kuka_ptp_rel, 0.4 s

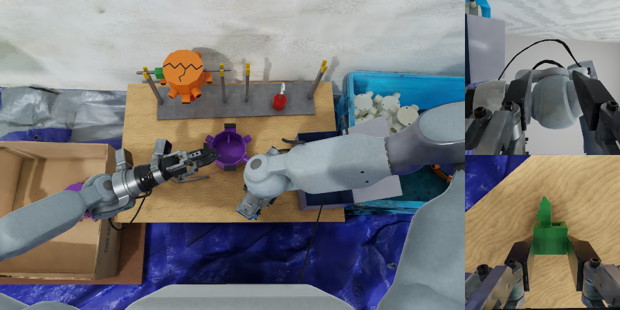R joints 21 63 -94 110 -1 -31 -52, 299 -62 196, 1 0 -100, 58 82 1, 29. L joints 19 -21 63 -102 -134 25 51, 364 56 446, 28 -94 17, 6 19 98, 38. Camera 143 1 1184, 28 1 -96, 0 -100 -2

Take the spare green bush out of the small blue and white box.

R: PTP_REL {A1 -1.39, A2 0.32, A3 -0.47, A4 -1.47, A5 -0.52, A6 0.51, A7 1.12}
R: GRIP(44.0)
L: GRIP(37.7)
